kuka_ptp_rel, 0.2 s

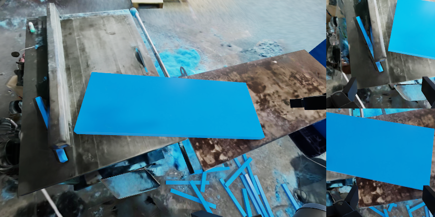R joints -73 -54 -112 -77 83 16, 373 -356 434, 48 2 -88, 0 -100 -2, 87. L joints -48 -58 -107 -83 72 38, 394 364 444, 47 0 -88, -1 -100 -1, 88. Camera 263 70 713, 46 -20 -87, -22 -97 11

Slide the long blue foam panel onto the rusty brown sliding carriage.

L: PTP_REL {A1 -3.86, A2 -6.81, A3 4.99, A4 1.36, A5 1.17, A6 -2.82}
